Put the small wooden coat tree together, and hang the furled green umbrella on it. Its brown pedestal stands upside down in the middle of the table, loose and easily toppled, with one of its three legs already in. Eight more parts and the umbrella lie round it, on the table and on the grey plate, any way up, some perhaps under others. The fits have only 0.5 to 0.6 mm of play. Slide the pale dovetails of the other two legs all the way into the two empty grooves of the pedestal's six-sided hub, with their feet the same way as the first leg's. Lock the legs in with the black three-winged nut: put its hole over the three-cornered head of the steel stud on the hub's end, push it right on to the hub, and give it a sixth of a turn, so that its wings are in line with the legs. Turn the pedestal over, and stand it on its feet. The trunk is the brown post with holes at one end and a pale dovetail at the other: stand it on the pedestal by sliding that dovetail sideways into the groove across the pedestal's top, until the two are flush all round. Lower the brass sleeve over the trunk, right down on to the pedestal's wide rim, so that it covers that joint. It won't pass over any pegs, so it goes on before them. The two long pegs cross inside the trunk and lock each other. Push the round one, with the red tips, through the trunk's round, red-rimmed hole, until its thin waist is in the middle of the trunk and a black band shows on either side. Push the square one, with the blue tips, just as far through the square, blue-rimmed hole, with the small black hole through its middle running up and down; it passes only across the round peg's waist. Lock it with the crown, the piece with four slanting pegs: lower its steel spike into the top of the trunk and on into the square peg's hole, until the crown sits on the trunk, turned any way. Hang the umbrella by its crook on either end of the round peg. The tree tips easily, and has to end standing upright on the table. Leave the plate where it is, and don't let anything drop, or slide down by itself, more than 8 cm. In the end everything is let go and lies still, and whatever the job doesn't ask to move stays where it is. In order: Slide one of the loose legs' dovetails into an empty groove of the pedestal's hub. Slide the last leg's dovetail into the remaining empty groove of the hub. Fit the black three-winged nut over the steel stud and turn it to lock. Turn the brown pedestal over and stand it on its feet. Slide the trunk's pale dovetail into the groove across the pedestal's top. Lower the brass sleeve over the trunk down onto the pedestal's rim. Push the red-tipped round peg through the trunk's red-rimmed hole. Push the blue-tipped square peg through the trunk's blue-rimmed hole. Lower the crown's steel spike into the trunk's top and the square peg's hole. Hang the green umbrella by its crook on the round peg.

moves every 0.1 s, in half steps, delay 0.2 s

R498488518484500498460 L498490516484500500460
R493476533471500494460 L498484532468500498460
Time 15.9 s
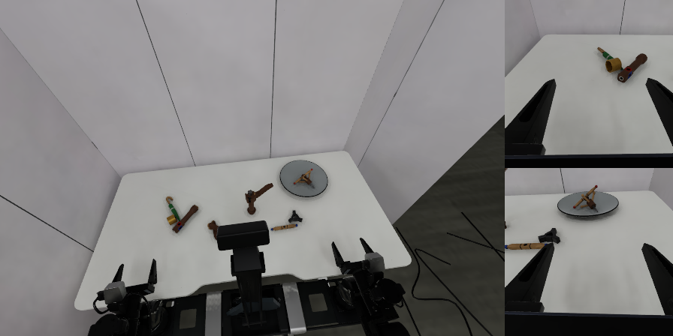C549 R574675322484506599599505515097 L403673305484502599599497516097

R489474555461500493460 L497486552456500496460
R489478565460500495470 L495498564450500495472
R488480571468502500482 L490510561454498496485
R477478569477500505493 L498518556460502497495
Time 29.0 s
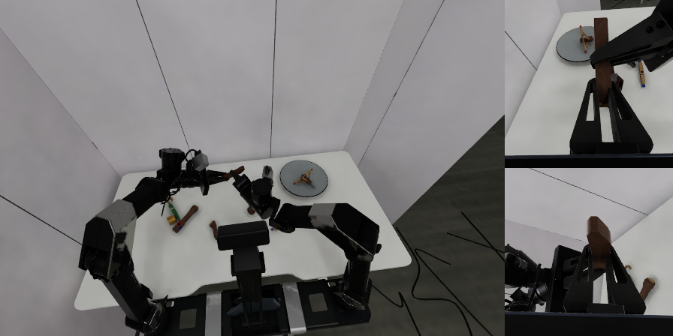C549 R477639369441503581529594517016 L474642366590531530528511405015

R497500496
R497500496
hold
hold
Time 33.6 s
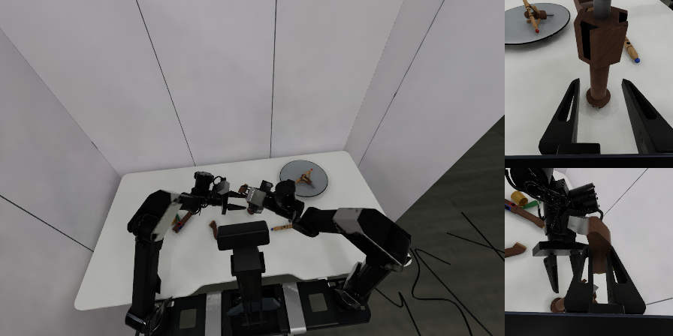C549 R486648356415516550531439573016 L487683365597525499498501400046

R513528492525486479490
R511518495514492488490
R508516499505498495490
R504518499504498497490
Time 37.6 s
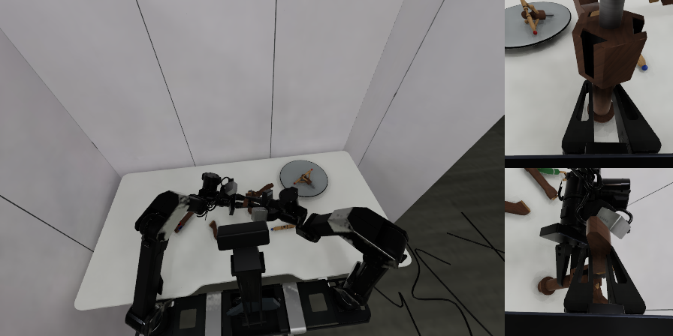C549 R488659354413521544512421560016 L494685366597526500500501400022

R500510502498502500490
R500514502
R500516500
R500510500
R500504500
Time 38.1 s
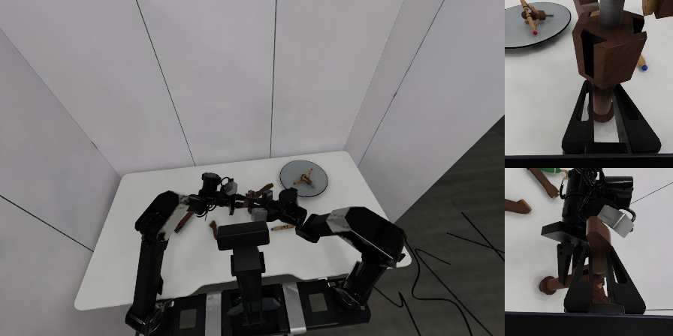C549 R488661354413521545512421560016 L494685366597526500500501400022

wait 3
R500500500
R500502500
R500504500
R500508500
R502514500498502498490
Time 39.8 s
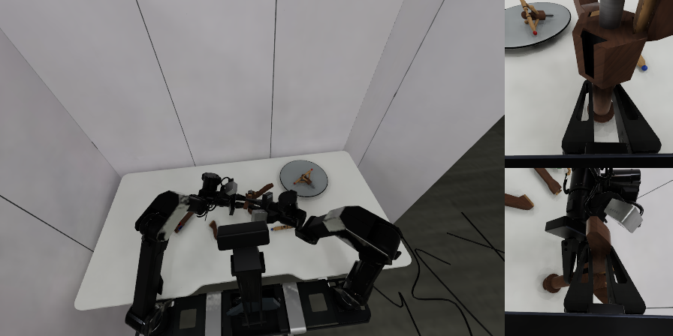C549 R488663354414521546513422561016 L494685366597526500500501400022

R500526500
R500518500
R500516500
R500516500
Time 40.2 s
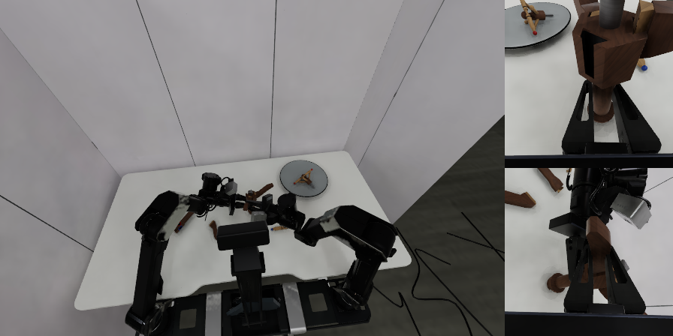C549 R488667354414523547513422562016 L494685366597526500500501400022

R500518498
R500512498
R500506500
R500500500
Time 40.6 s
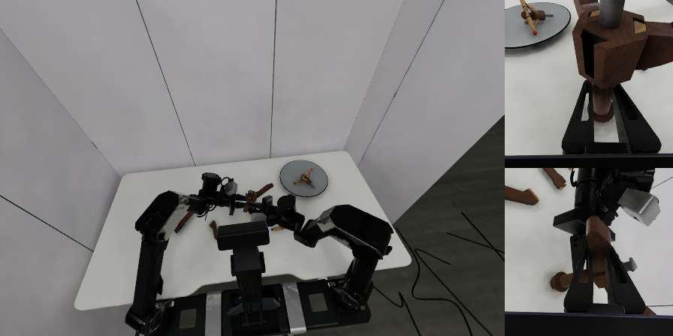C549 R488669354414522547514422561016 L494685366597526500500501400022

R500496500502500500490
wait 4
R500500500500500500514
R500500500500500500514
R500500500500500500511
hold
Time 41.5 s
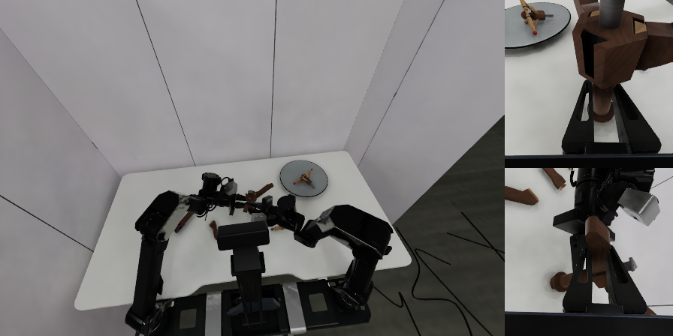C549 R488669354415522547514422561027 L494685366597526500500501400022

hold
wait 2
L500502500500500500522
L500502500500500500522
L498500500500500500517
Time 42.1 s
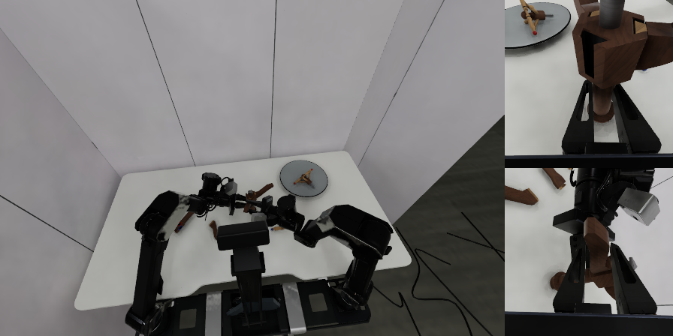C549 R488669354415522547514422561028 L494685366597526500500501400025

hold
hold
hold
hold
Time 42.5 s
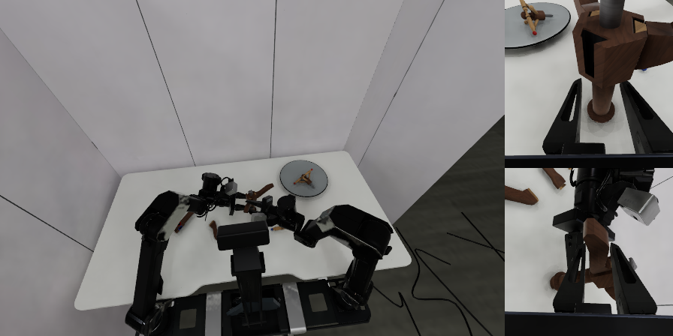C549 R488669354415522547514422561028 L494685366597526500500500400042

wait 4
R526494487 L480494501
R552488475498500500500 L457488502
R563480470 L447484505
R566484475491506507500 L459484505509494509500
R572492477480508511500 L472488500516494518500
R563496480481508509500 L482484498516494518500
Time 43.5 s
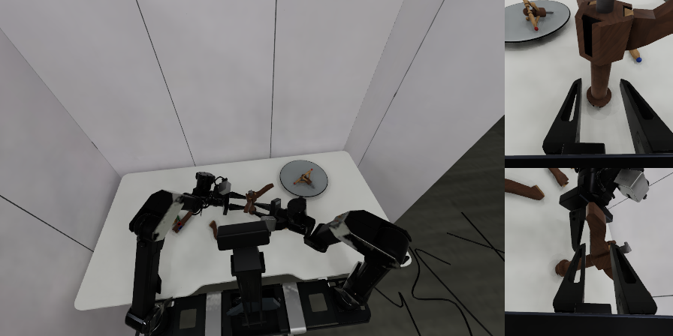C549 R498666349414522547515424564028 L486685366596528500500502400042

R552502491478510511518 L490482497519496521500
R541510495472510516518 L493488489523498527500
R534518505468512516510 L494490483522500531500
R525520507468512516500 L491486481522502531500
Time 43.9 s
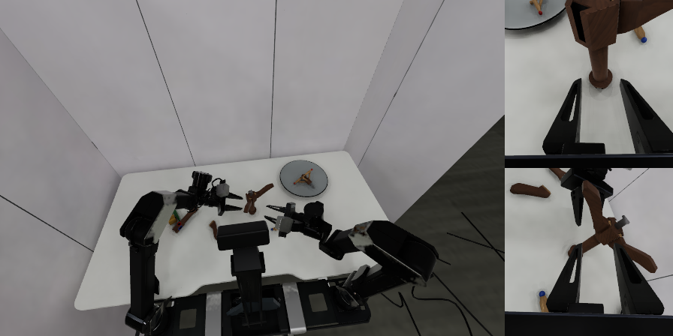C549 R509667346415523547525439575044 L483685364589544507502514401042

R514520514470512516500 L485486480522504531500
R508524519468512516500 L481486479522506531500
R497530524466512514500 L477486477520508531500
R490530529468512516500 L477484475520508531500
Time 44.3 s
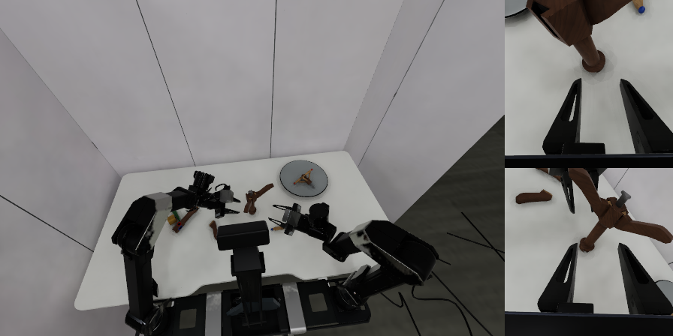C549 R512671348416524549538462584045 L479686360577563513494527404042

R473534539468512516500 L473484472518510531500
R461540547468512516500 L472482470518512531500
R472526530483506508500 L482484485512506518500
R466524528489504505500 L487484488511506512500
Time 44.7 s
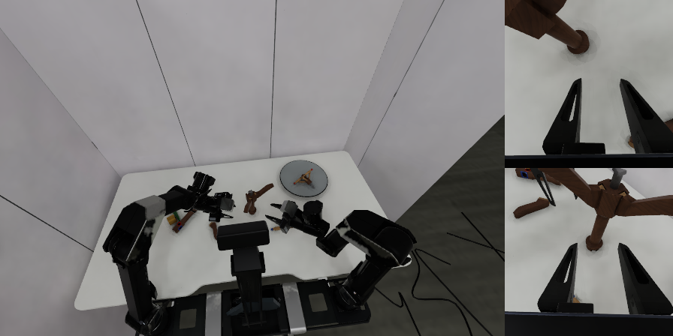C549 R508677355417525550549488586045 L473685354561578516480534408042

R453522536487504508500 L482490487510508517500
R442534543485504508500 L478490481509510521500
R462526529490504503500 L487488488508506513500
R483510510 L482488485510510515500
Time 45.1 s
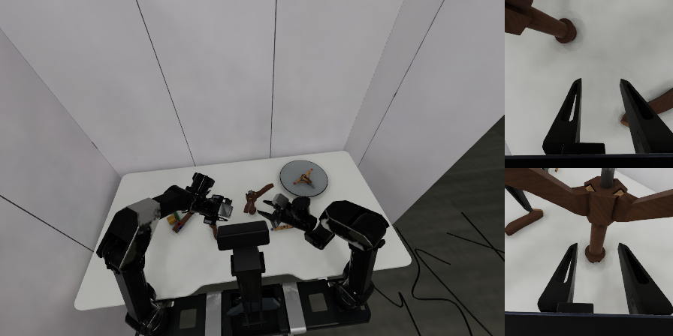C549 R500682361418526550552499585045 L469684351552584516471536411042

R496496501 L469490478513516526500
R498496502 L465490473512518530500
R498496502 L471488476512520530500
R498496502 L474494480510522530500
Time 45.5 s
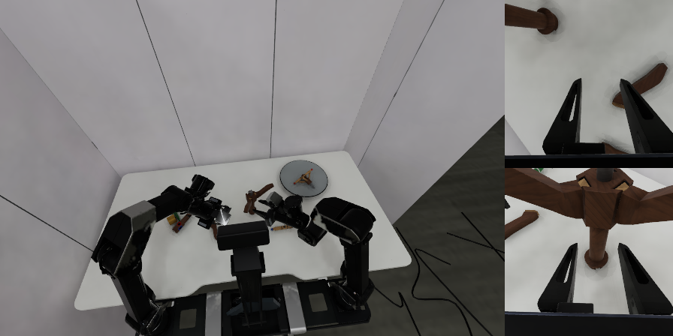C549 R498684363418527550552500585045 L464684347540590517456535417042

L478498483508524527500
L484504486506524527500
L487508490504526527500
L493514495503528525500
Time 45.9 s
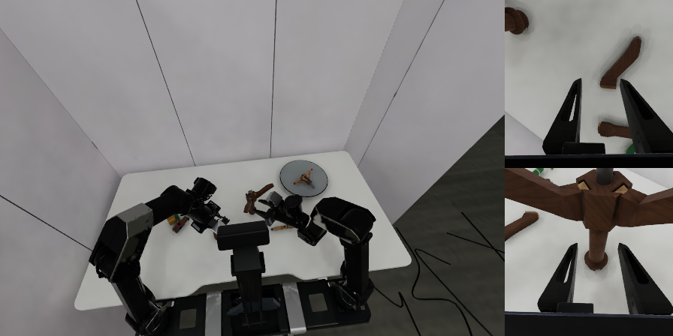C549 R497684363418527551552500585045 L458684343523596517437528428042

L496522497503528525500
L498524498501530524500
L500524498499530524500
L502516502500516516500
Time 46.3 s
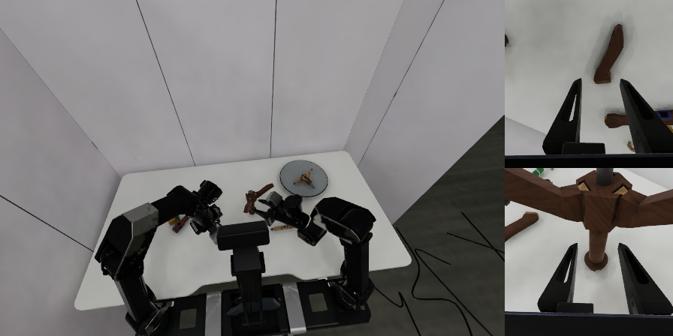C549 R497683363418527551552500585045 L457687342510598516419517444042

L502514502500514514500
L500514502500520516500
L500514500498520516500
L500516502498520516500
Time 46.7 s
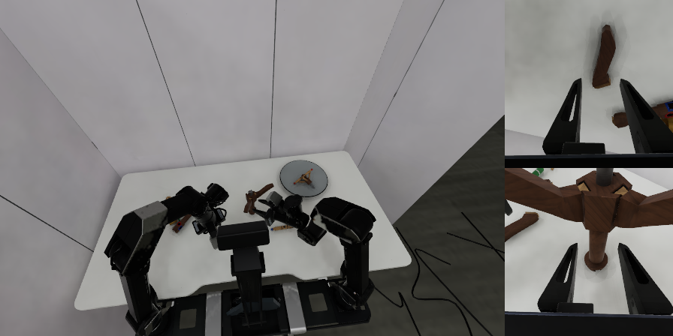C549 R497683363418527551552500585045 L456690341501599515411507456042

L500516502500524518500
L500514502500520516500
L502508500499508508500
hold
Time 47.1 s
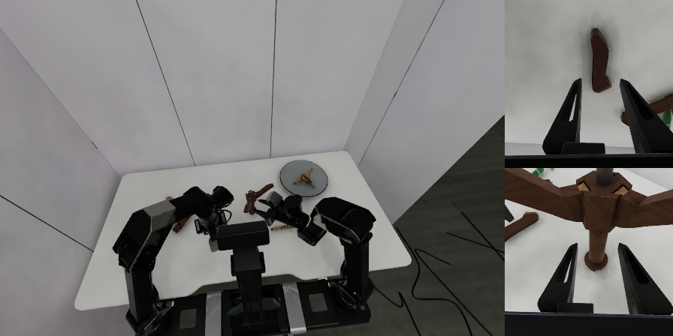C549 R497683363418527551552500585045 L456693341492599514405497469042

hold
L501498504
hold
hold
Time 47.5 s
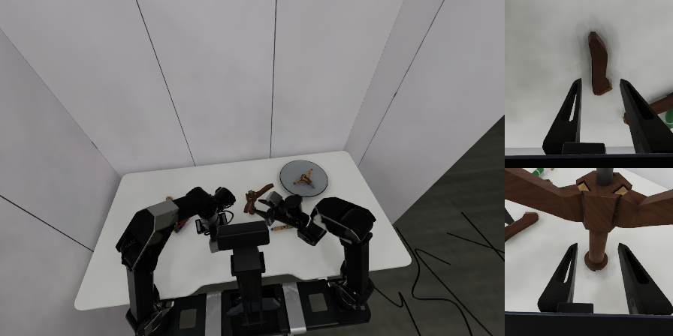C549 R497683363418527551552500585045 L456693341491599514405496470042

hold
hold
R491504507 L498514502
R482506512 L497524504502500498500
R480510513 L494528501
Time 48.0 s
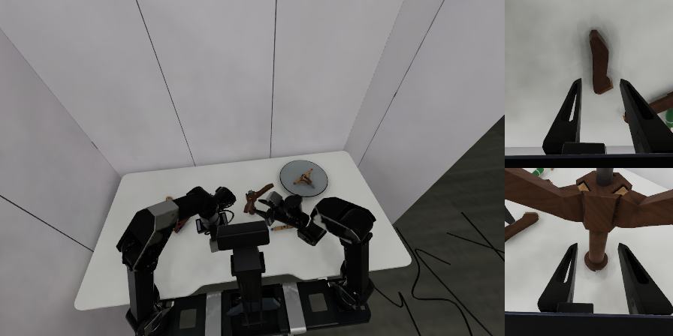C549 R497683363418526551553500585045 L456693342492599515405497470042

R483510510 L492524501500500498500
R489508507 L494516501
R489508505 L494514499
R489508507 L496514499
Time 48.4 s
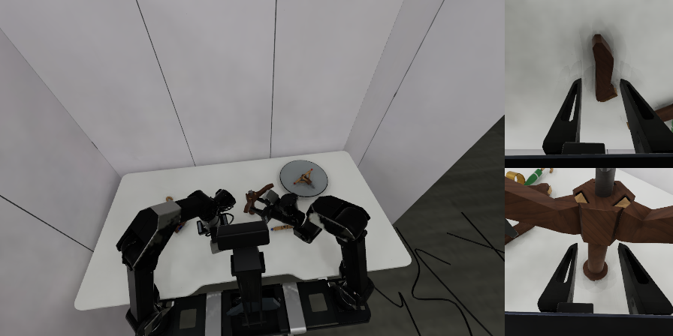C549 R494684365418526551552500585045 L456698343492598516405498470042

R489508507500498500500 L496516499
R491508507 L496518499500502500500
R493508505 L496514499
R497504504 L494508499
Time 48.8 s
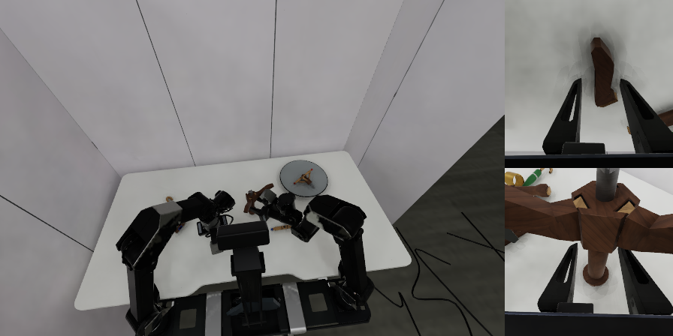C549 R492685367418526551552500585045 L456700343493598517404498471042

R498502500 L496504499
R500504500500500500460 L496502499500498500460
R500504500500500500460 L498502498498498500460
R500504500498500500469 L498502498498500500473
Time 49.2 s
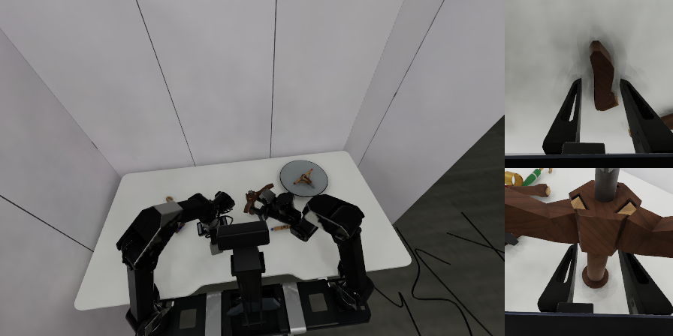C549 R491685367418526551552500585032 L455701343493598517404498471028

R500504500498500500479 L498502500500500500486
R500502500500500500479 L498502500500498500486
R502502500500500500479 L498502498500500500486
hold
hold
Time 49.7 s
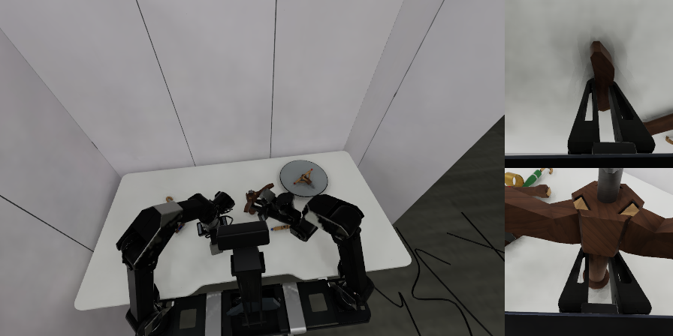C549 R491685367417525550552500585022 L455701343493598517404498471016

hold
hold
L500468500500496498490
L502432502503494494490
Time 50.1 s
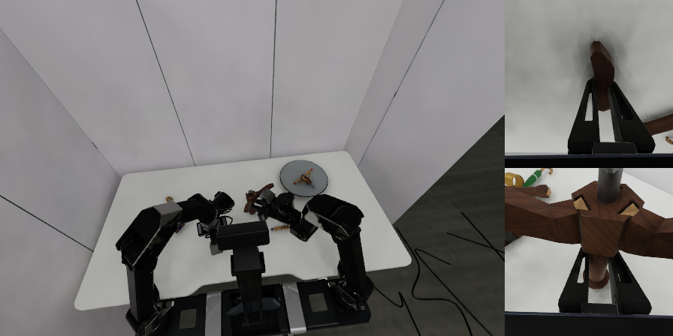C549 R491685367417525550552500585022 L455701343493598517404499471016

L511428512508484483490
L517440521514474474490
L512454518512472473490
L510458515512472473490
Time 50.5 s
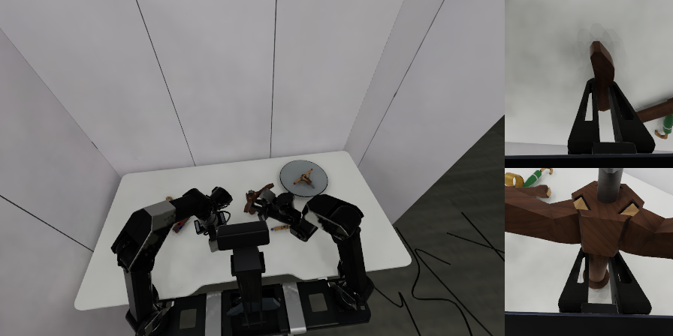C549 R491685367417525550552500585022 L455693343498599517408505460016

L510458515510472473490
L510458513510472473490
L508456515508472473490
L508454513508472473490
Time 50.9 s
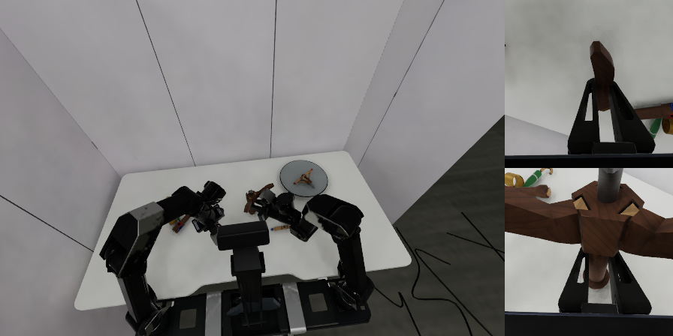C549 R491685367417525550552500585022 L457687346511597522421522442016

L506454513508472471490
L508452513508474471490
L505450511508474471490
L505450511508474471490
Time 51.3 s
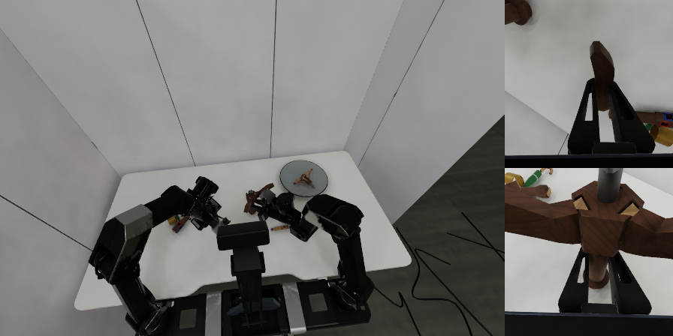C549 R491685367417525550552500585022 L458680348523593528440536429016

L503448510506474471490
L503448508504476470490
L501446508504476468490
L501444508506476469490
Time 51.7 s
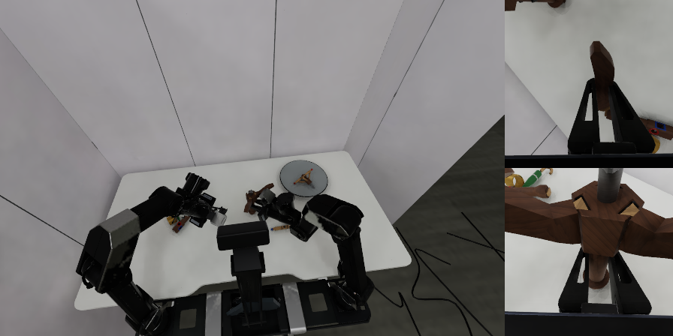C549 R491685367417525550552500585022 L459673349535587534463546419016

L499442506504476468490
L500440502504478468490
L498440502504478468490
L498438500502480468490
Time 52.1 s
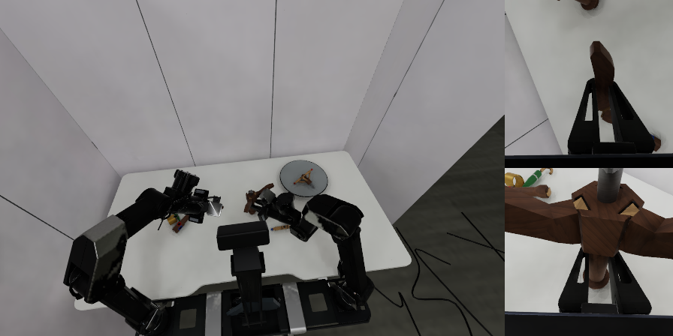C549 R491685367417525550552500585022 L459664351546579541488551415016

L496436499503480466490
L496436499503480466490
L496436497503482466490
L497436496503482466490
